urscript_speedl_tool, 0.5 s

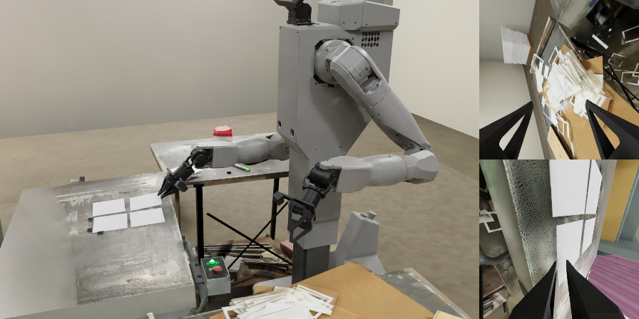R -305 834 1885, -70 67 -23, -66 -74 -15, 16. L 155 736 1379, -48 61 -63, 17 77 62, 89. Base. Camera 932, 0 34 94, 100 0 0

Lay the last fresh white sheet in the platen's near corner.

speedl(in_tool([-0.001, 0.015, -0.060, 0.04, 0.01, 0.03]), a=5) # right
rq_move(207) # right
speedl(in_tool([0.000, 0.000, 0.000, 0.00, 0.00, 0.00]), a=5) # left
rq_move(0) # left
set_base([0.000, 0.000, 0.000])
